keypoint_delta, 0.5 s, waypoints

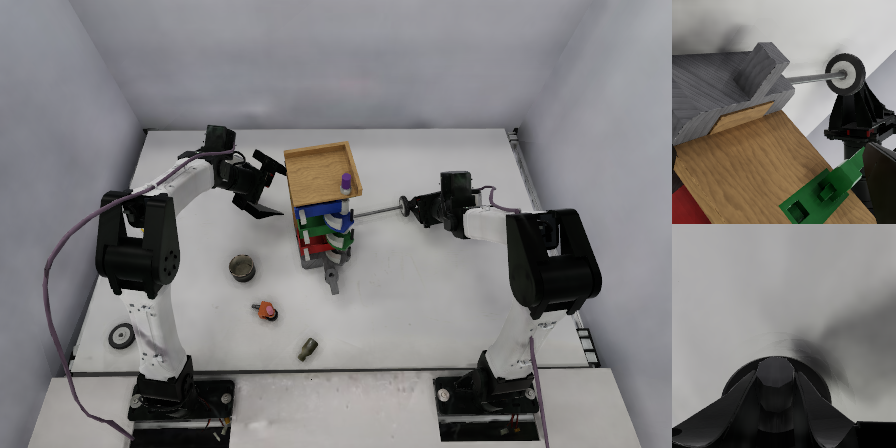R 212 814 565, -12 71 69, 19 70 -69, 17. L -117 754 550, 62 72 31, 41 -64 65, 92. Camera 852, 1 85 53, 100 -1 0

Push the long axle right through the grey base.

R489499497504510490497487513 L500500500502497503498503497
